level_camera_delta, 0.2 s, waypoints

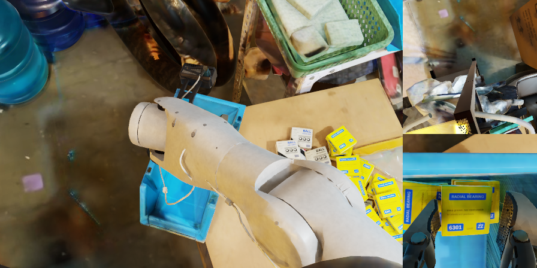R 22 952 381, 34 86 38, 93 -25 -28, 54. L -375 542 183, -1 83 56, 100 3 -3, 121. Camera 1016, 0 94 35, 100 0 0

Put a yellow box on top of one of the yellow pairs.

R503498501502501496486
